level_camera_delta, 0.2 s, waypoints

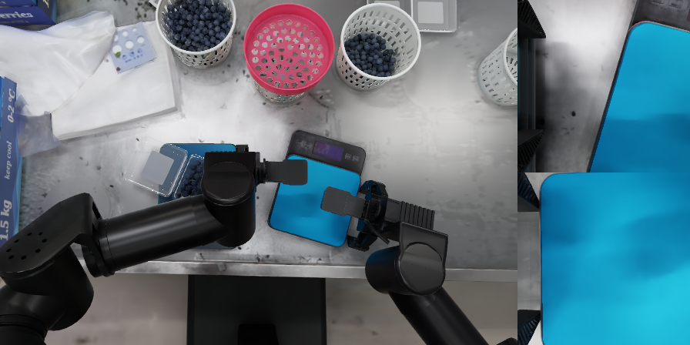R 246 864 -4, -3 100 2, 29 -1 96, 103. L -24 856 75, 1 100 0, -1 0 -100, 99. Camera 878, 2 99 11, 100 -2 0

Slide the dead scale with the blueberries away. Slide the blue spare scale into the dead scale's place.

R466499499500510502500 L463501500500498501499
